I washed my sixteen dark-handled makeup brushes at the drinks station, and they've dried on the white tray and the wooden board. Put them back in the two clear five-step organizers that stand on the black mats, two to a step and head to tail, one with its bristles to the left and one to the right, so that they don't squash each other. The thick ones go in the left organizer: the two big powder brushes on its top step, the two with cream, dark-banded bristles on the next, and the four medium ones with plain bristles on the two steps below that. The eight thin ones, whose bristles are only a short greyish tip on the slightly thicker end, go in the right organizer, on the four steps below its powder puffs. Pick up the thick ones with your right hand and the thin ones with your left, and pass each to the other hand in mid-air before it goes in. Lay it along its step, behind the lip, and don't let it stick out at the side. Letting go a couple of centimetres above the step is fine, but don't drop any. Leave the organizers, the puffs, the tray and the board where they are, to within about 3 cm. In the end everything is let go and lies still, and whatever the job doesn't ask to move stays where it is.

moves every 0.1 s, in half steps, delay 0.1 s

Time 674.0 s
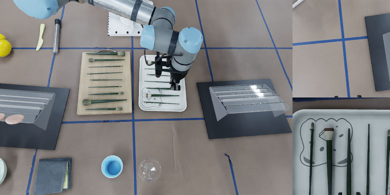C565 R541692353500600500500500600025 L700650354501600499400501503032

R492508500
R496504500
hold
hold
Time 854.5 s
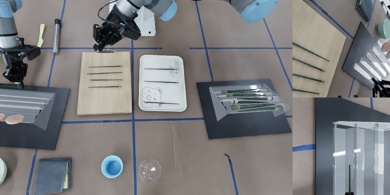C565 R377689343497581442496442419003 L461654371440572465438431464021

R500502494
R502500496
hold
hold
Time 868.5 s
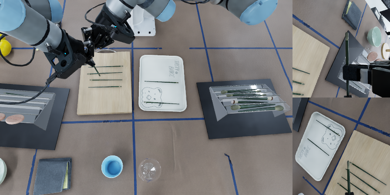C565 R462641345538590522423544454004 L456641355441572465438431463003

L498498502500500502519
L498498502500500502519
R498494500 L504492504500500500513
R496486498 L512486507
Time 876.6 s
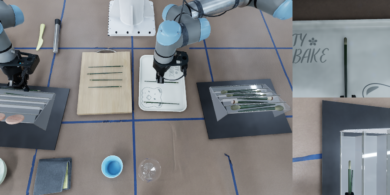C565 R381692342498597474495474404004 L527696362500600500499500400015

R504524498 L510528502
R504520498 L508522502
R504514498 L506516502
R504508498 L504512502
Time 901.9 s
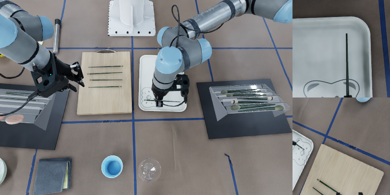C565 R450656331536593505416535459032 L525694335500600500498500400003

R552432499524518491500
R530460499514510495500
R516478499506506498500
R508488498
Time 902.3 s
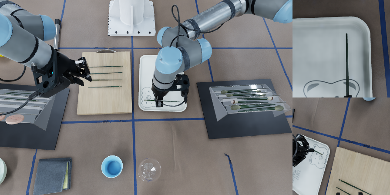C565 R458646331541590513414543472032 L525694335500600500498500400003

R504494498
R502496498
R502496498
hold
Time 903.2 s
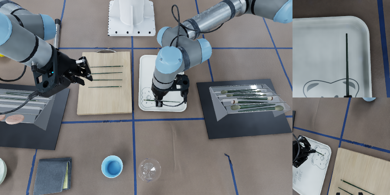C565 R459645330542590513414544473032 L524694335499600499495499400003

L316420499468586540497
L277394505456604548497
L253366516445616553497
L305388516456592542497
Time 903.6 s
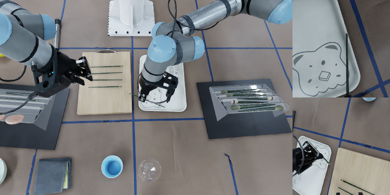C565 R459645330542590513414544473032 L504686334482598491465485408003

L302372526448592543497
L308360534444590543497
L306344542438592545497
L317340549436588545497
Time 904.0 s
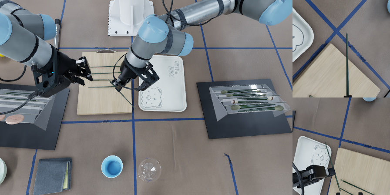C565 R459645330542590513414544473032 L480671337459589483437458434003

L343352548440574539497
L384384540452556532497
L425420528469536520497
L455452518481520513497
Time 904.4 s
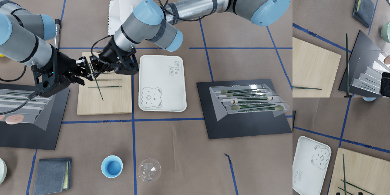C565 R459645330542590513414544473032 L460654342438576479430435469003

L475474511490510507497
L488486505496506504497
L492492504
L496494502
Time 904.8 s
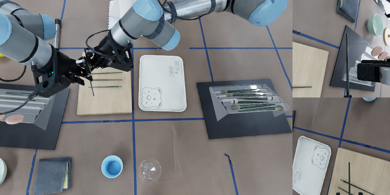C565 R459645330542590513414544473032 L457650344434572479431431477003

L496496502
hold
hold
hold
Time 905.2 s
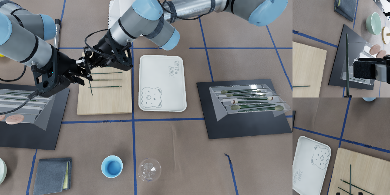C565 R459645330542590513414544473032 L456649344434572479432430478003

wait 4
R502508504500500500488
R504516506500500500488
R504518508500500500488
R503522510
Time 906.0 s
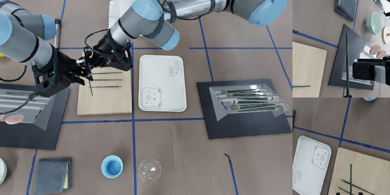C565 R459645331542590513414544473028 L456649344434572479431431478003

R503524510500500500495
R503524510
R502520508
R502516506
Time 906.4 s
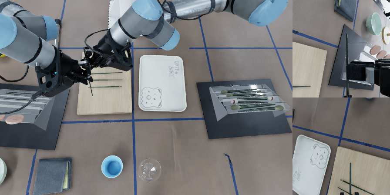C565 R459648332542590513414544473020 L456649344434572479431431478003

R502514506
R502510504500500500480
R502508502500500500480
R500504500500500500480
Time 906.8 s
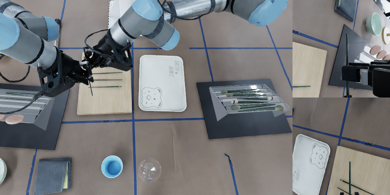C565 R460650333542590513414544473020 L456649344434572479431431478003

hold
R500502500500500500489 L500500500500500500519
L500500502500500500519
L500500502500500500519
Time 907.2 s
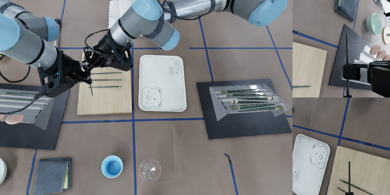C565 R460650333542590513414544473003 L456649344434572479431431478003

L500500502500500500519
R498494500 L506494502500500500513
R494488500 L514486505
R490476498 L520480507
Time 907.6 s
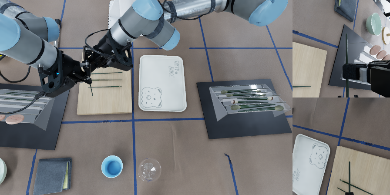C565 R460650333542590513414544473003 L456649344434572479431431478022

R486466497 L524476507
R488468495 L520480503
R490476496 L514486503
R494484496 L508492500
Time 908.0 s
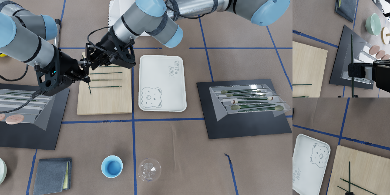C565 R458647333542590513414544473003 L459646345434572479431431478022

R496490498 L504496500
R498492498
R498494498
R498496498
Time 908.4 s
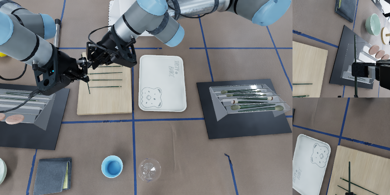C565 R458646333542590513414544473003 L459646345434572479431431478022

hold
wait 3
R498504500500498500497
R486514499496494502497
R468528496490488503497
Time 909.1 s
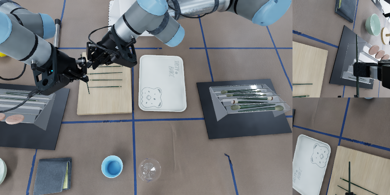C565 R458646332542590513414544473003 L459646345434572479431431478022

R446548493482480505497
R422566492474470509497
R402580493467462510497
R380594494461452514497
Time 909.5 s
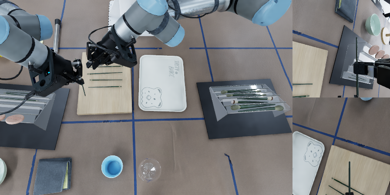C565 R452650331539592510416540464003 L459646345434572479431431478022

R360602495459446518497
R344606496455438522497
R330606500455434526497
R320602503454430530497
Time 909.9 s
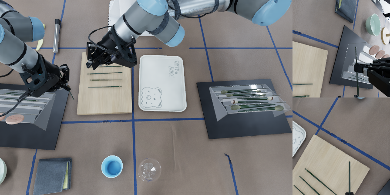C565 R435662330531595501424526441003 L459646345434572479431431478022

R313596507456426534497
R311588511458424536497
R311578513460424538497
R317566515464426540497
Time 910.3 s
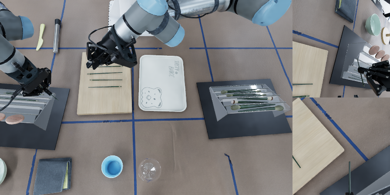C565 R413674330520598491443504418003 L459646345434572479431431478022

R327556517468430540497
R339544518474434539497
R357534519478442537497
R377526518482448531497
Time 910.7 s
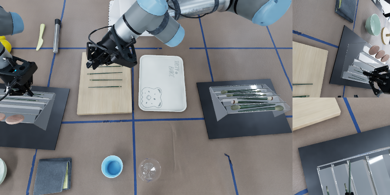C565 R391681332507598481471484406003 L459646345434572479431431478022

R401518515487458527497
R429512513491470520497
R456508508493480512497
R476504505496488508497
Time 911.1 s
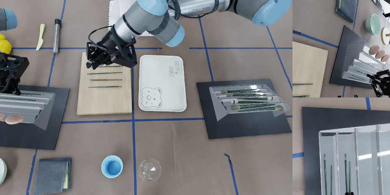C565 R378684334500597476491476403003 L459646345434572479431431478022

R490504503498494504497
R496502502
hold
hold
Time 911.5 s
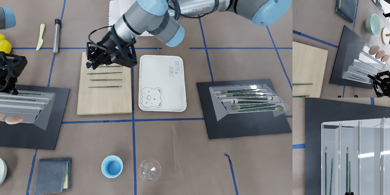C565 R376684334499597474495474404003 L459646345434572479431431478022

hold
L498504500502498498500
L496516500508492496500
L492536500518482493500
L488562499529470487500
L484584503539458482500
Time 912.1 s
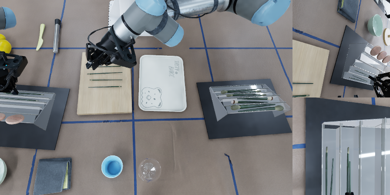C565 R376684334498597474495474404003 L459647345435573480431432474022

L482604507549444476500
L483618513556434471500
L487628519560424467500
L491634528560416463500
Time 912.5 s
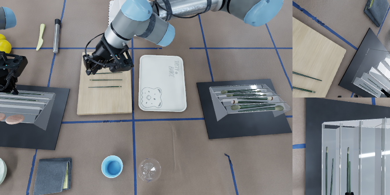C565 R376684334498597474495474404003 L457659346446582482434446448022

L496634536558410461500
L504628544554406457500
L509618551548406456500
L515606555542408454500
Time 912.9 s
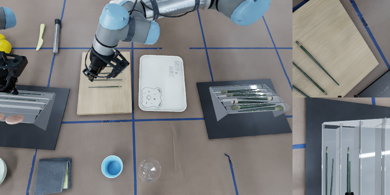C565 R376684334499597474495474404003 L456675349466593488453472416022

L519592555536414456500
L521578555530420457500
L521562551524430463500
L520548543518444469500
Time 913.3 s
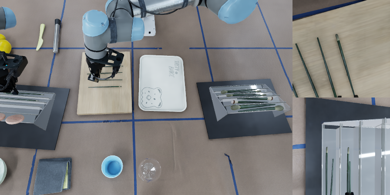C565 R376684334499597474495474404003 L458686356487599495484493402022

L514534533511458477500
L511520521507474484500
L505512512502486490500
L504506506502492494500
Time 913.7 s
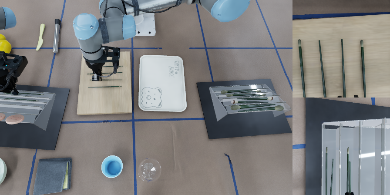C565 R376684334499597474495474404003 L459691360498600500503500400022

L502504504
hold
hold
hold
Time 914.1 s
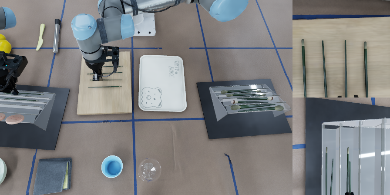C565 R376684334499597474495474404003 L460691360500600500505500400022

hold
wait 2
R502506500 L500504500500500500493
R502512500 L498506500500500500493
R502516500 L498510500500500500493
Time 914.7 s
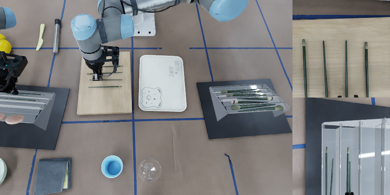C565 R376684334498597474495474404003 L460692361500600500506500400022

R504520500 L498512500
R504516500 L498510500
R504516500 L498510500
R502516498 L498508500
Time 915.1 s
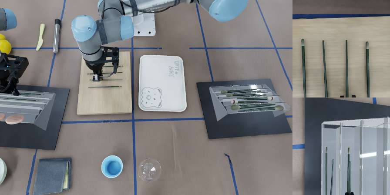C565 R376686334498597474495474404003 L460693361501600501505501400015

R502516498 L498508500
R502516498 L498508498
R502514500 L498508498
R502514500 L498508498
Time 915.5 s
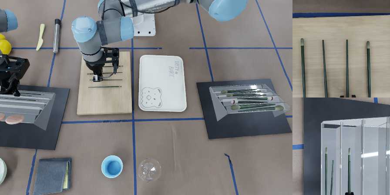C565 R376688334498597474495474404003 L460694361501600501505501400015

R502512500 L498506498
R502510500 L498506500
R502510500 L496506500
R502508500 L496506500
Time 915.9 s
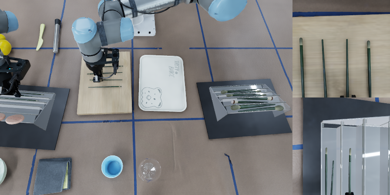C565 R376689334498597474495474404003 L460695361501600501505501400015

R502508500 L496508500
R502508500 L498508498
R502506500 L498506498
R502504500 L498506498
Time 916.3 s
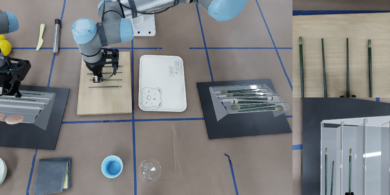C565 R377690334498597474495474404003 L459696361501600501505501400015

L498506498498498502500
L498504500
L498504500
L500504500
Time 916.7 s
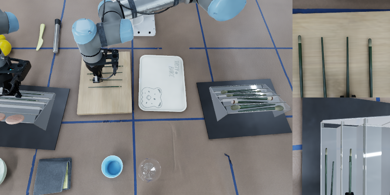C565 R377690334498597474495474404003 L459696361500600500506500400015

L502504500
L502504498
L502504498
L502504498
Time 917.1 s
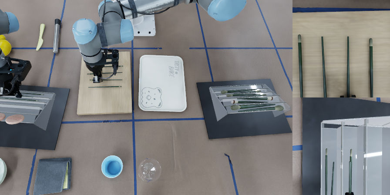C565 R377690334499597474495474404003 L459697361500600500506500400015

L502504500
L502504500
L502504500
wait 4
L500500500
L500498500
hold
hold
R500500500500500500514
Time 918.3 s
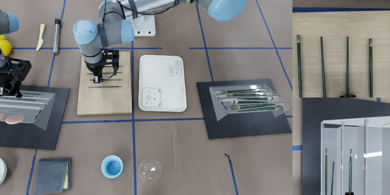C565 R377690334499597474495474404003 L459697361500600500506500400015

R500500500500500500506
R500500500500500500506 L500498500500500498485
R500500500500500500506 L502498500500500498485
R500494502 L502498500500500498485
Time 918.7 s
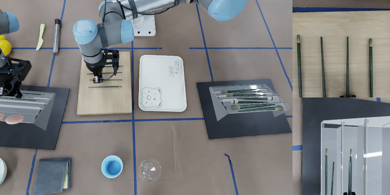C565 R377690334499597474495474404011 L459697361500600500506500400015

R500488502
R500482502 L500498500500500500492
R498482502
R498478504 L498488500
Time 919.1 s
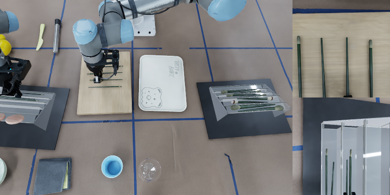C565 R377689334499597474495474404009 L459697361500600500506500400004

R498472504 L498478500
R500466506 L498470500
R500462506 L498464500
R500468504500500500522 L500468498
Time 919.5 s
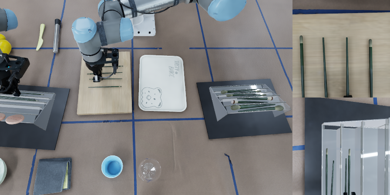C565 R377686334499597474495474404009 L459695361500600500506500400004

R500474504500500500522 L502474498
R498482502500500500522 L502484496
R498490502500500500522 L502490496
R498494502500500500513 L502496496
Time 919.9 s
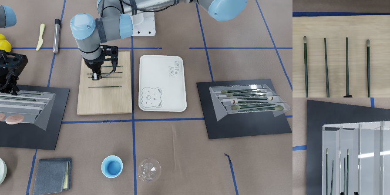C565 R377682335499597474495474404025 L459692361500600500506500400004

L502498496
L502498496
hold
hold
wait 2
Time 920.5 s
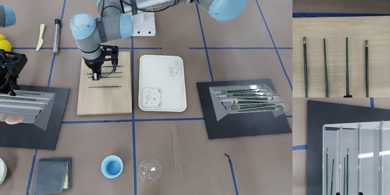C565 R377682335499597474495474404031 L459691361500600500506500400004

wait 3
R508498498502504498500
R530494495508514492500
R562484493517528483500
R603468487527546473500
R639448485540564466500
R673420483550578460500
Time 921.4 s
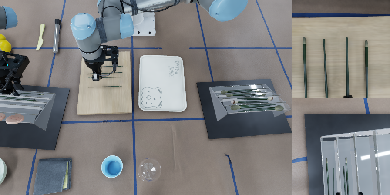C565 R383680334502598480484481403031 L459691360500600500506500400004

R697388482558590457500
R713356483564596457500
R667380486552574469500
R667362488554572471500
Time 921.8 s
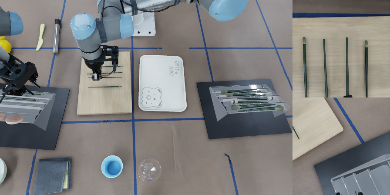C565 R405669332516599499450508414031 L459691360500600500506500400004

R661350490553570475500
R659340490555568477500
R643344491551562479500
R612374494541548484500
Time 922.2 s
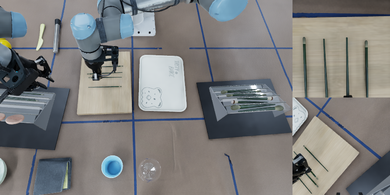C565 R425652331529594515430532436031 L459691360500600500506500400004

R574412496527532489500
R544448498516518495500
R522472499508508496500
R510486498
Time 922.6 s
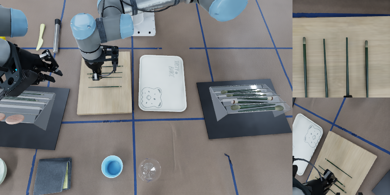C565 R435639331537590522423543453031 L459691361500600500506500400004

R506494498
R502498498
hold
hold
